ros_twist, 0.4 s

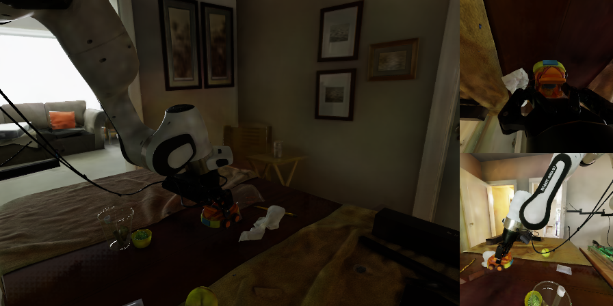R 664 134 90, 37 6 -93, -15 99 0, 68. Camera 202 -444 480, 64 72 -27, 75 -66 1

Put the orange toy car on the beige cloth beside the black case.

twist: {linear: {x: 0.097, y: -0.106, z: 0.104}, angular: {x: 0.00, y: 0.00, z: 0.00}}
gripper: {position: 0.040}
